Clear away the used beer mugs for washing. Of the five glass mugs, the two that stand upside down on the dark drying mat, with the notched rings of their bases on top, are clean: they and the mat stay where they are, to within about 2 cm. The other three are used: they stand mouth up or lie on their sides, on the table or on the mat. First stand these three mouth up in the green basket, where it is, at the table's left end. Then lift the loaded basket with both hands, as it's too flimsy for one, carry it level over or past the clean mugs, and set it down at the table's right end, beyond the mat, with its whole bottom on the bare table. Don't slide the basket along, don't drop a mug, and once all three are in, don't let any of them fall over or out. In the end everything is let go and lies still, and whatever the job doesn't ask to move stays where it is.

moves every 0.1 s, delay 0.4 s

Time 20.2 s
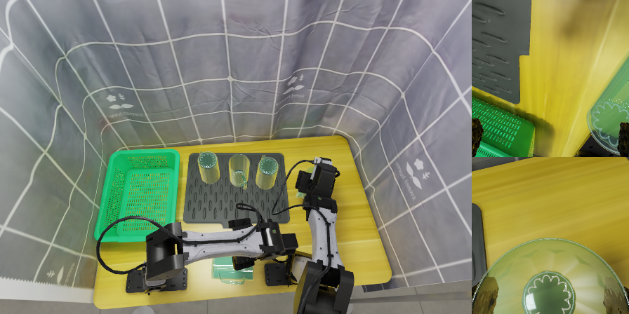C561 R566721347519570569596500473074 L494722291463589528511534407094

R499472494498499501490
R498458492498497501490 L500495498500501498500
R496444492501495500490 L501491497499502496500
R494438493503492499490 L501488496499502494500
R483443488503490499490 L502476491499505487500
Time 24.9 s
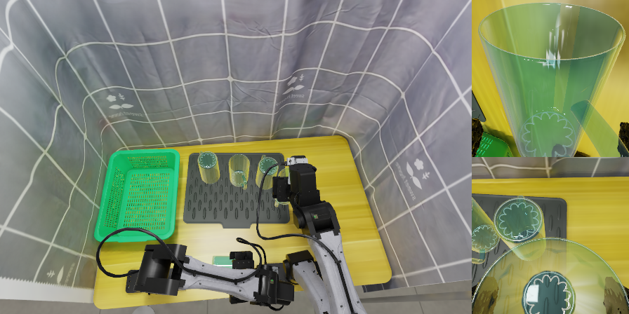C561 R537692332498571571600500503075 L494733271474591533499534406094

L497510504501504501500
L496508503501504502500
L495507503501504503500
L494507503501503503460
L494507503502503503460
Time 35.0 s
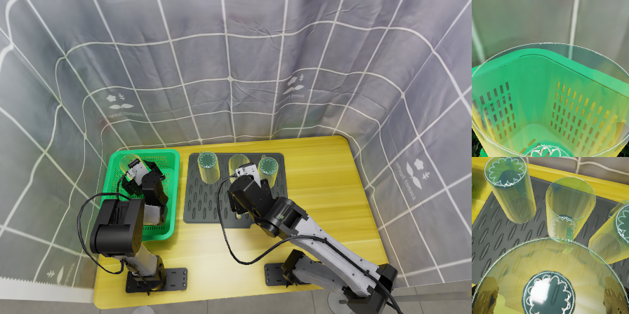C561 R500692325477572565595501533074 L400724358436523573575499566089

R475484503505499501490 L515492469487499500500
R469483504505497501490 L514498465484502498500
R463482505505496501490 L513498463483506496500
R473484505505498502490 L508504473484505497500
R471484504505497502490 L508508473483509495500
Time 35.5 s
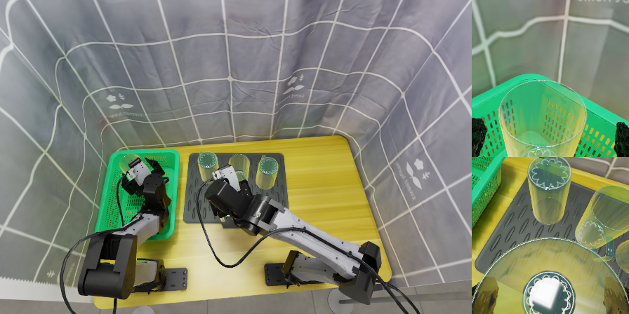C561 R486692322473573562591499541074 L407709353437518576576495564089

R468484505505495501490 L512513471480514494500
R458483506505493501490 L513509462481518491500
R454484506505492501490 L514505459482519489500
R454485506504491501490 L512514456480520489500
R453485506503490501490 L514523455477522490500
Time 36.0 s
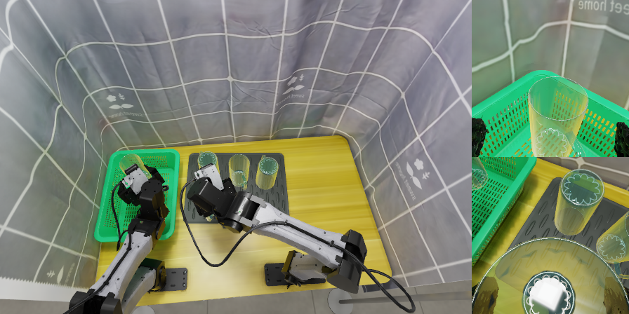C561 R474691323469573561589500546074 L410702341442525577579497561089

R453485507503489501490 L515526453476524490500
R453486507503488500490 L520523453476526490500
R453487507503488500490 L524521453477529489500
R453488508503488500490 L531518454478532488500
R454489508503488500490 L538515457481535487500
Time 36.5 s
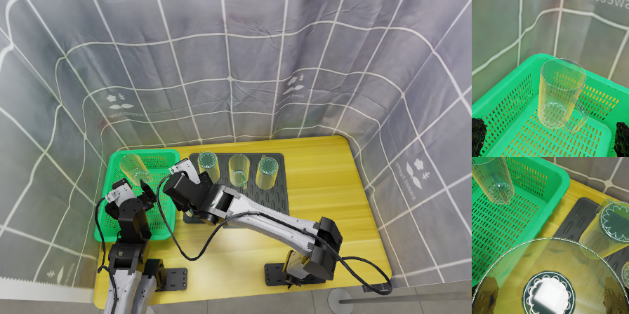C561 R457689326463572559584499554074 L410697326458536583587491548089

R454490509502488500490 L548511463485540485500
R455493509502489500490 L552509482493538485500
R457497509502489500490 L553503497501534487500
R473501505501492498490 L547495504506526491500
R478506505501492498490 L538491507508518494500
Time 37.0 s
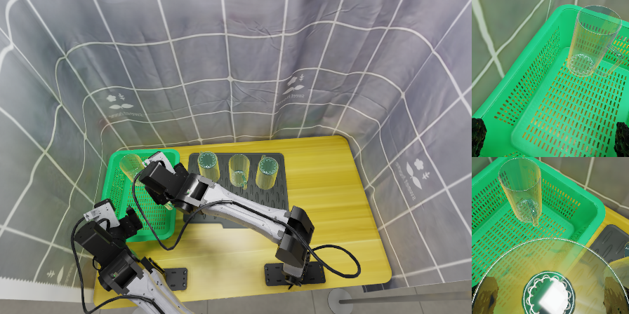C561 R439687331455571554577499564074 L404700305467560573590497543089

R480507504501493498490 L528490506507511493500
R479506505502493499490 L523491505506507492500
R482505505502494499490 L520491505506505492500
R486505505502495500490 L517493504505504492500
R488502505502496501490 L514496503504502492500
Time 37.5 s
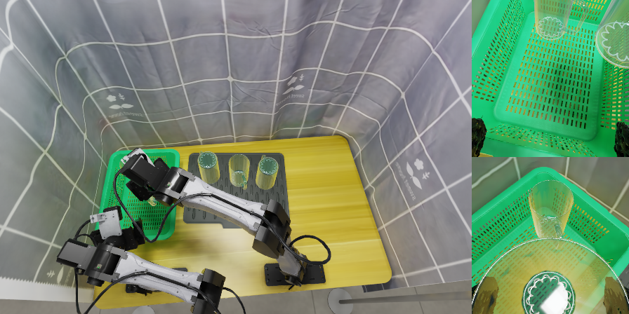C561 R425688333449570549569500572074 L412704301490568573598494519089

R489501506502497502490 L510498502502501493500
R490503506502497501490 L506500501501500495500
R491505507502498501490 L502500500500500497500
R492507507
R492509507502498500490
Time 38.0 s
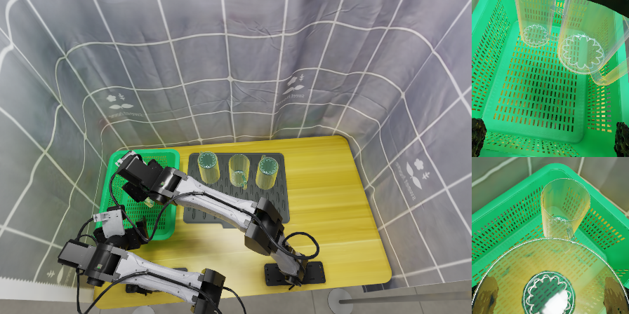C561 R420692334447571546564499577074 L416701303496564577599490513089

R494510506
R496510506
R498510505
R499509505
R499508505
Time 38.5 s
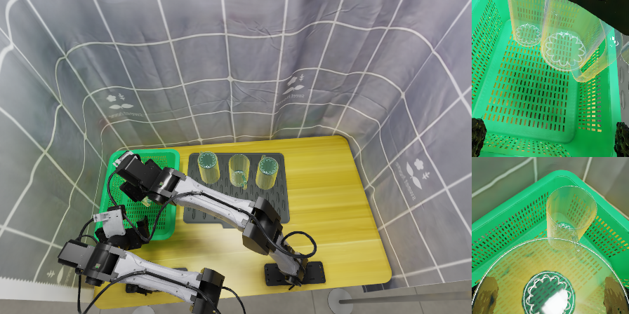C561 R417693334444570545563500578074 L417701303499564577598486512089

R499509505
R499508504
R500505503
hold
hold
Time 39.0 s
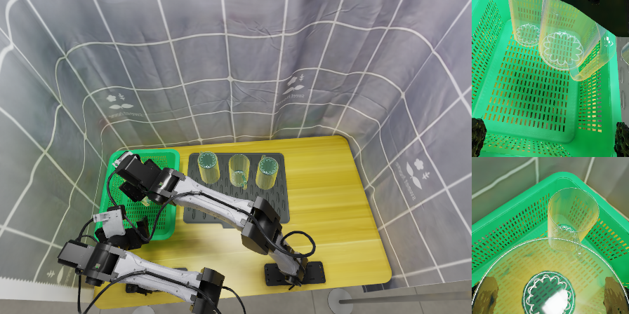C561 R417694334444569545562499578074 L417701303499564577598486513089

hold
hold
R500506500
R500512500
R500524500500500501490
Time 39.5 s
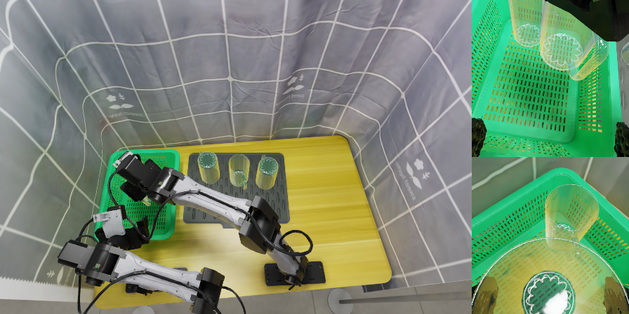C561 R417696335445570545562498579074 L417701303499564577598486513089

R499528500
R498529500502500504490
R496522501503500506490
R493516502503500508490
R492512502503500508490
R491505502503500508490
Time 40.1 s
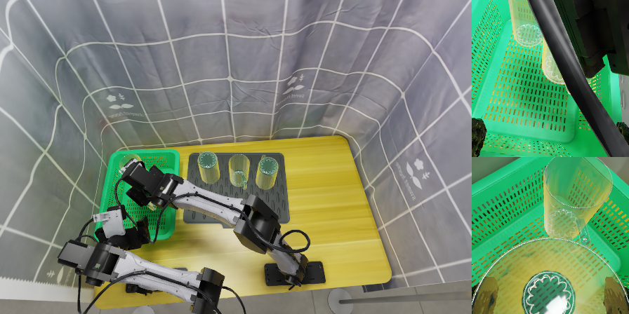C561 R418709335448573544562497579074 L417701303499564577598486513089

R492504501502500506490
R496506500501500503490
R498508499
R500508498
R501509497
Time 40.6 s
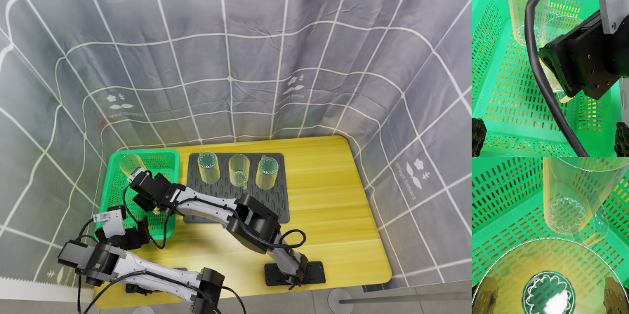C561 R417720336445570546562498579075 L417701303499564577598486513089

R502509497499500498517
R502509497498500498517
R502509497498500498514
R502509497
R502508497
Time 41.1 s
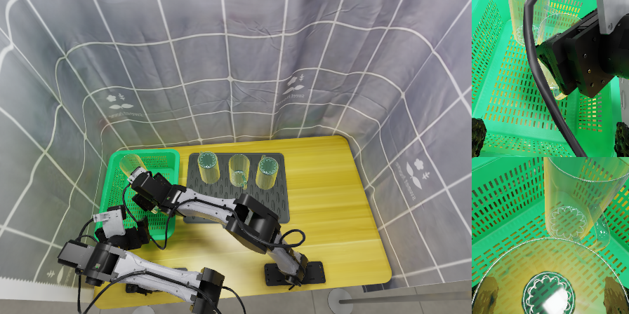C561 R416720336442567547562499578075 L417701303499564577598486513089

R502507497
R504500495
R507494493
R513481490
R519468486
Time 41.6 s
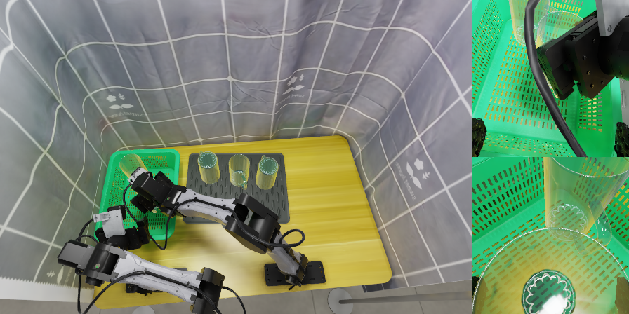C561 R416721336443567547562498579090 L417701303499564577598486513089

R528458483500502501500
R534449482501504503500
R540455481502508504500
R543466482502511504500
R547481483502514503500
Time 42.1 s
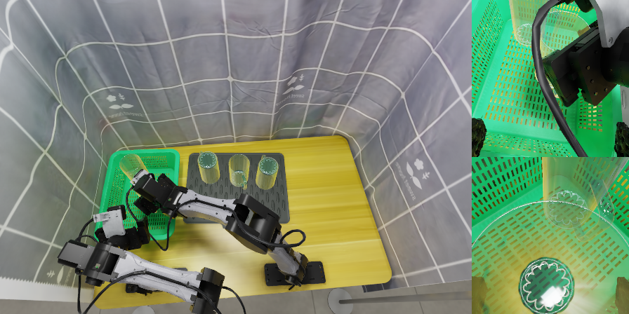C561 R420722334445570545562498579090 L417701303499564577598486513089

R547486487503516504500
R545486490504517506494
R542482493506517508494
R539479495507517510490 L506499506
R539480496508517511493 L512499512500502500500
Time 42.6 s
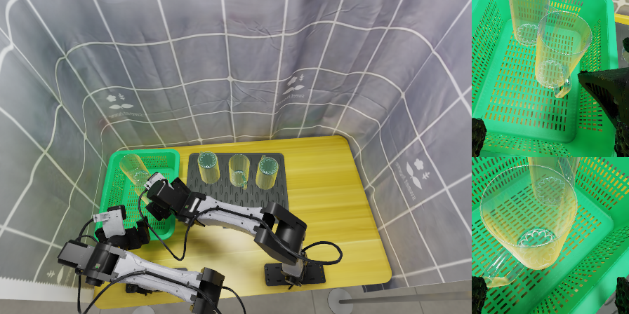C561 R435716327448570549568499574090 L417701303499564577598486513089

R539481496508517511489 L519498522500503501500
R539483496508517510492 L517499528499499499500
R539483496508518510489 L511500534499493498500
R540484496508518510493 L503498540501485499500
R542486496508518510490 L500496544503482500500
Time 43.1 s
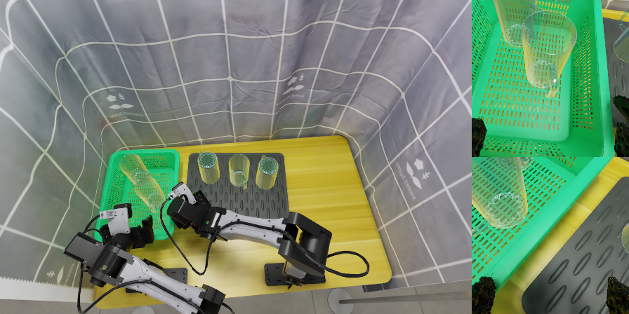C561 R453720322457569558579497562076 L422700304504565576599489504089

R543487497508518509493 L503496547503483500500
R543488497508518509489 L509495547504486501500
R544489496507518508493 L515492545506490501500
R546492495507518507500 L521487543508493501500
R549495495507519505500 L526482543509495500500
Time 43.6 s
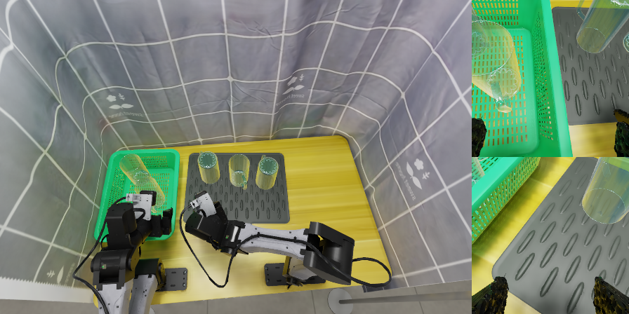C561 R469722318464564568588498548059 L437701313515569570599490489089

R551498495507519502500 L531478542510497499500
R552500495507518501500 L534478541510498499500
R540497498506514500500 L536480537510499499500
R529494501505510499500 L538480534509499499500
R519491503505507499500 L540482531509500498500
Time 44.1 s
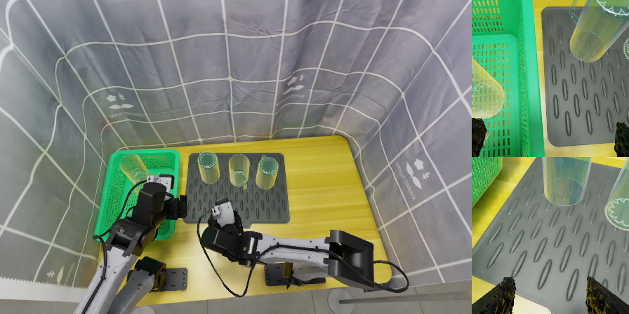C561 R482723314471558576594504533051 L446703324512574566599494489089

R515491502505505498500 L542481529509500498500
R513491502505504498500 L543482525508500498500
R513492502504504498500 L545484522507501498500
R511493502504503498500 L545485520507501498500
R508496501503502498500 L546487518507501498500
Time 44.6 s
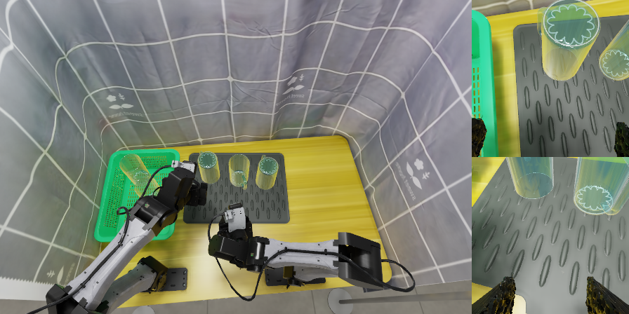C561 R491724313478556580597506523051 L461702334514575565598498482089

R504498500 L546490519507501498500
R502500500 L546492519506501498500
L533492516506499498500
L529496517506499498500
L526499517506499498500
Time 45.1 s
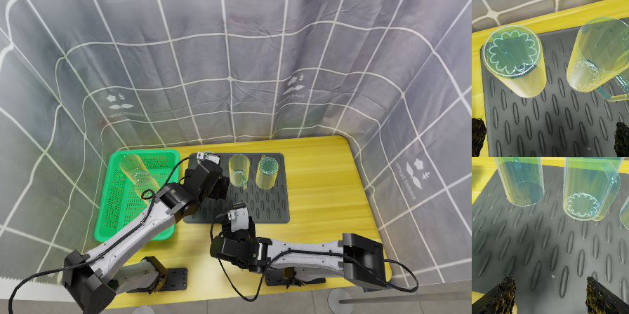C561 R494722313481553583598504520051 L479699338517575564596500474089

L528501518506499498500
L524500515506499497500
L518500515506499497500
L514499515507498496500
L513501515506498497500
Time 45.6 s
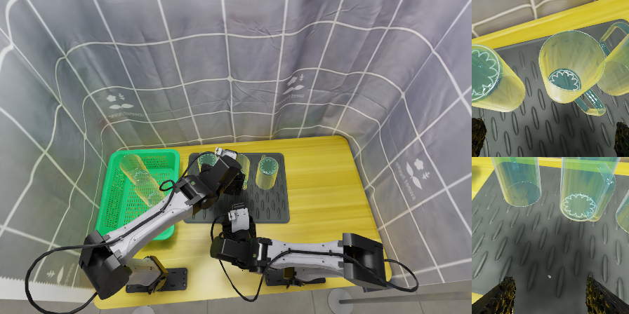C561 R494722313482553583598503519051 L489701342519575563595502470089

L512503515506498497500
L510505514505498498500
L509506514505498498500
L508508513504498499500
L507508512504498499500
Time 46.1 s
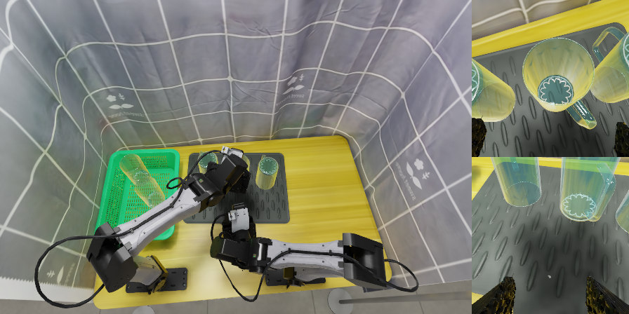C561 R494722313482553583598503519051 L493703345520574564595501469089

L505506510504498499500
L504504509504498499500
L503504508504498499500
L502505508504498500500
L502505507503498500500
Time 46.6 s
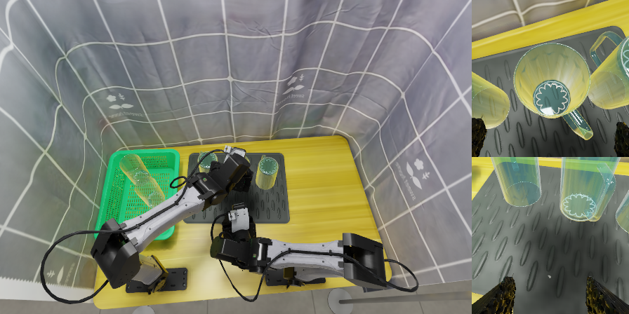C561 R494722313482553583598503519051 L496705347521573565595501469089

L501506506503498500500
L500505504
L499502502
L500499502
hold
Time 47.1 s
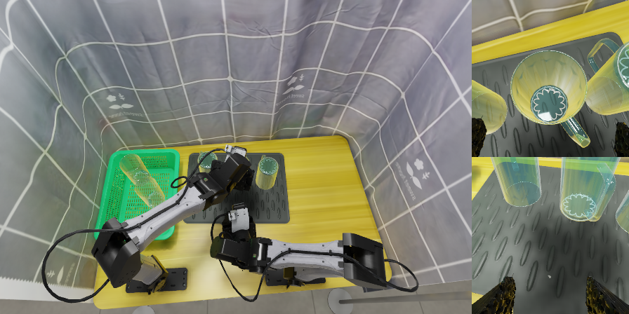C561 R494722313482553583598503519051 L497705348521572566595500470089

hold
hold
hold
hold
hold
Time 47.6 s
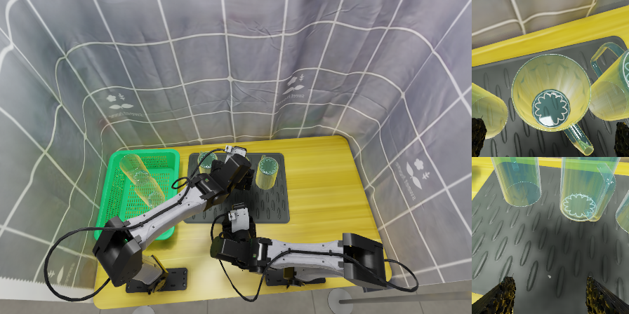C561 R494722313482553583598503519051 L496705349520570568596500471089

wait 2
L500501499
L501506502
L502511505
L504519512
L506523518
L508526523
L511525524
L512520521501502497500
L513515519501503496500
L512508514501503496500
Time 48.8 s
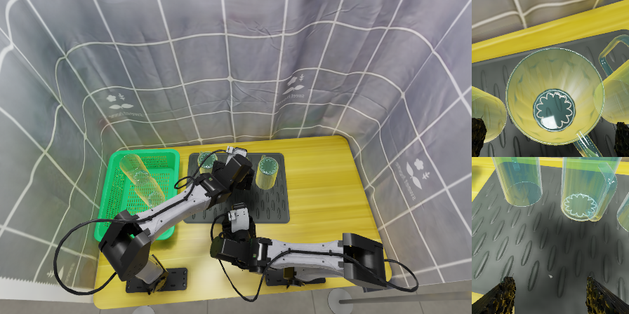C561 R494722313482553583598503519051 L496713352518572567596503472089

L511504510501503496500
L510500506501503496500
L508497505501503496500
L507497503501503496500
L506498502500502497500
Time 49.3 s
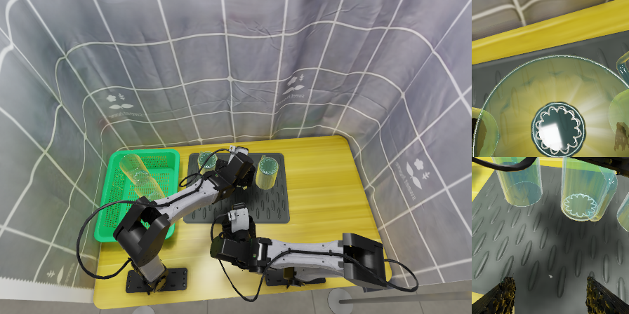C561 R494722313482553583598503519051 L498722359516572567596504473089

L506499501499502497460
L506499501499502498460
L504500501499502498469
L503499501500501498469
L504499501500501498469
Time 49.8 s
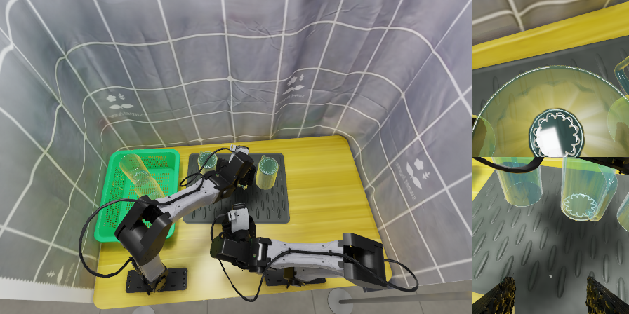C561 R494722313482553583598503519051 L499722360517571568596503472082

L503494501
L503488501
L503472501
L503456501500499499490
L502435501501496499490
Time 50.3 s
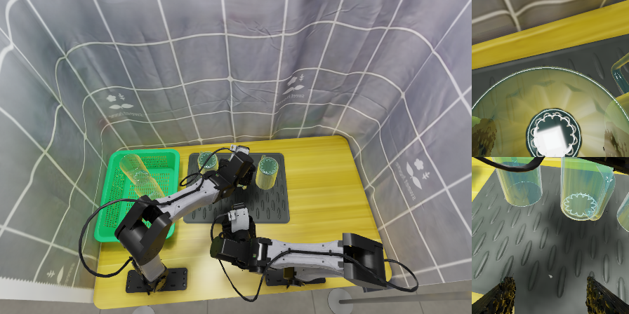C561 R494722313482553583598503519051 L499722360518571568596503472075

L499422499501492499490
L494418494501490500490
L487419490500488502490
L477431479499488504490
L469442471498488505490
